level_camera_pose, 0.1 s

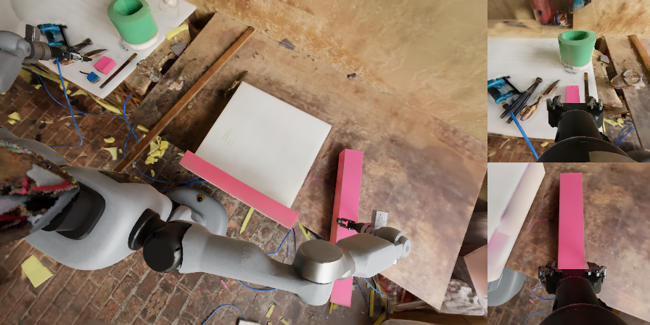R 473 998 -13, 5 98 21, 98 0 -22, 101. L -826 906 811, 27 79 55, 89 1 -45, 80. Camera 1072, 0 97 26, 100 0 0
R618749247505598521598500478101 L293727453527579555589501455080

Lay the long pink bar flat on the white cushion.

R618752247505598520598499478102 L293727453528579555589500454080
